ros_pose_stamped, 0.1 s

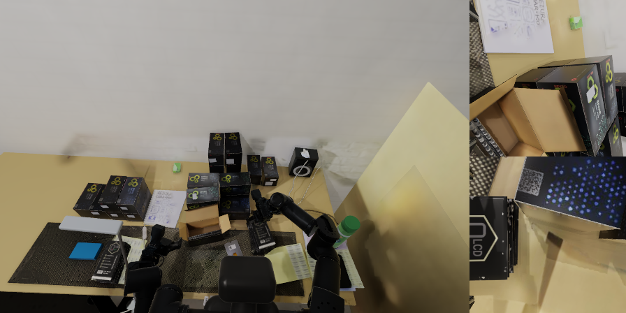R 500 -105 72, 13 5 -99, 33 -94 0, 106. L 359 334 175, 79 -21 -58, -26 -96 -1, 107. Camera -62 42 1261, 66 0 -75, 4 -100 3
right_pose: {position: {x: 0.4998, y: -0.1053, z: 0.0717}, orientation: {x: -0.983, y: -0.168, z: -0.066, w: 0.012}}
right_gripper: {position: 0.1061}
left_pose: {position: {x: 0.3586, y: 0.3338, z: 0.1750}, orientation: {x: 0.881, y: -0.120, z: 0.454, w: 0.058}}
left_gripper: {position: 0.1066}

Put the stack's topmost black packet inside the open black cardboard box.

right_pose: {position: {x: 0.5014, y: -0.1052, z: 0.0720}, orientation: {x: -0.983, y: -0.169, z: -0.066, w: 0.012}}
right_gripper: {position: 0.1066}
